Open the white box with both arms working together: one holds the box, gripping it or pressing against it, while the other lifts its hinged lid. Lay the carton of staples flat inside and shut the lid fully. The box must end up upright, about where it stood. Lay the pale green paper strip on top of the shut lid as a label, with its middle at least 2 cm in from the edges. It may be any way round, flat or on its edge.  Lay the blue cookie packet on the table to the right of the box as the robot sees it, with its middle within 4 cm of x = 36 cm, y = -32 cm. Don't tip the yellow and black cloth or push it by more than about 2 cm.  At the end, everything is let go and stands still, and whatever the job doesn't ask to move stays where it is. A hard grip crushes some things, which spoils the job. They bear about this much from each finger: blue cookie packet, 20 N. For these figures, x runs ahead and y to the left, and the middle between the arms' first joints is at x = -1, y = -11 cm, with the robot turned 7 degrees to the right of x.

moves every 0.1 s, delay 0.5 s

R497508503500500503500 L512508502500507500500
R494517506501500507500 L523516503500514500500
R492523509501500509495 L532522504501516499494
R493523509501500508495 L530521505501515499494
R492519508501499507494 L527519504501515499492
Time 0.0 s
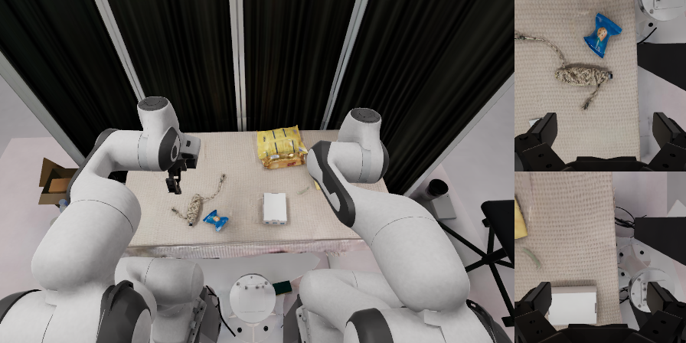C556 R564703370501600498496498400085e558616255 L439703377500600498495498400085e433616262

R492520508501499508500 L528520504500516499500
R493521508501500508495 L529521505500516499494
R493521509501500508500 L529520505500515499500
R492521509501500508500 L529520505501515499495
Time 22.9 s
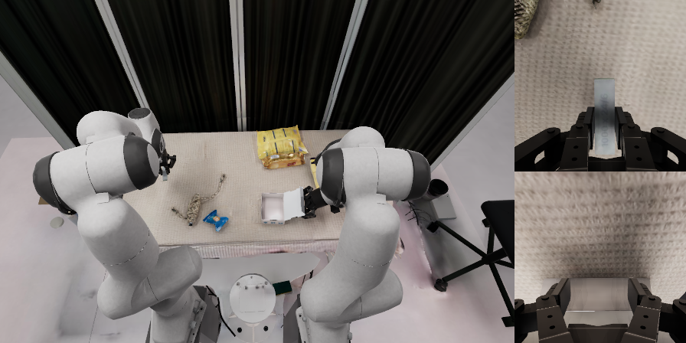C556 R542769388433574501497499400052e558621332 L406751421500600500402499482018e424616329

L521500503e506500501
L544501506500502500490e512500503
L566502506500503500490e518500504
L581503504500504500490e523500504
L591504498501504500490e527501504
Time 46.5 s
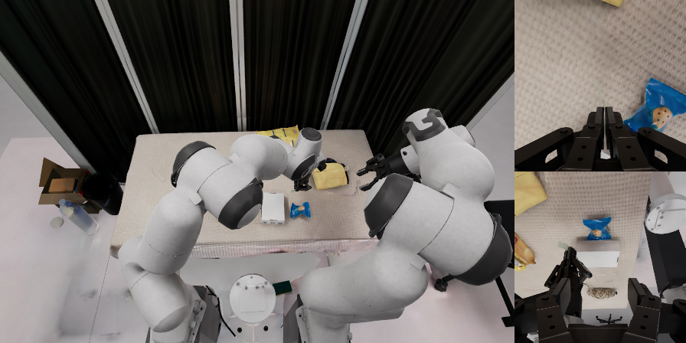C556 R593711386433574502496499400052e572610298 L544758404500600499551500414002e478630331

L486501491500499500498
L481501488
L489499493
L493499496
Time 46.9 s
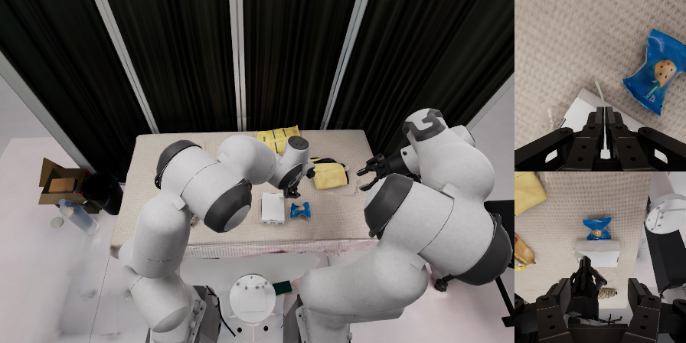C556 R593711386433574502496499400052e572610298 L532759396499600500552500415002e472624327

L493501495
L490501494
L492500495
L494499497
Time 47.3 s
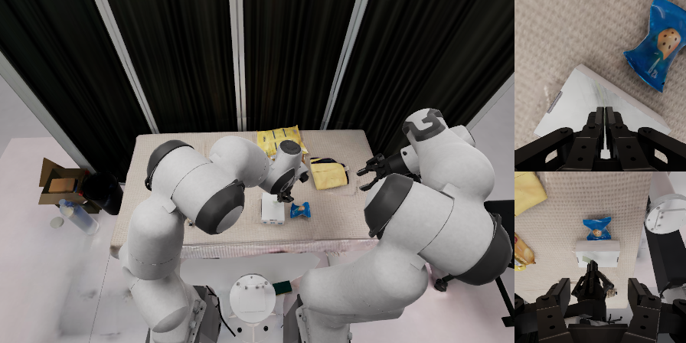C556 R593711386433574502496499400052e572610298 L527759393499600500553500415002e469622325

L494500497
L494500497
L494500496
L497500498
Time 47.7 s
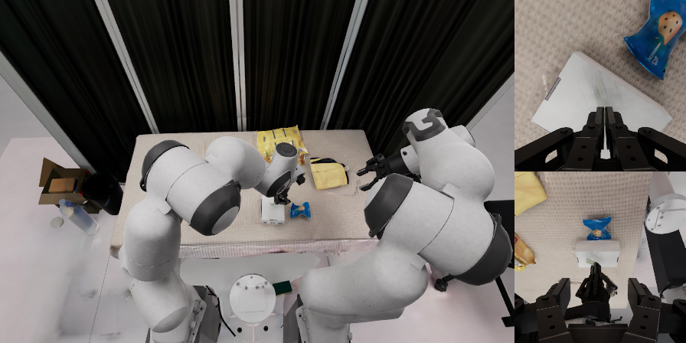C556 R593711386433574502496499400052e572610298 L523759390499600500553500415002e467620323

hold
hold
hold
L500505501
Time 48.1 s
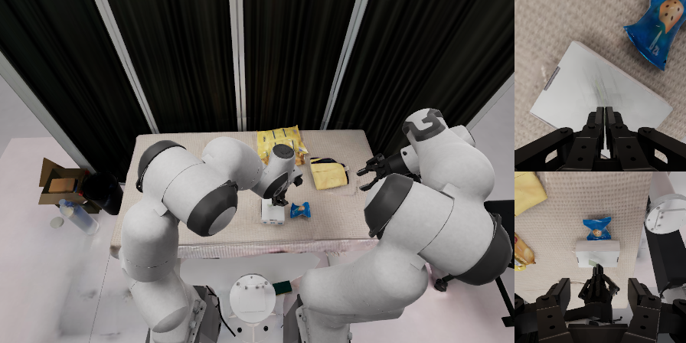C556 R593711386433574502496499400052e572610298 L521760389499600500553500415002e466619323

L500511501
L500512500
L501509500
L502502500
hold
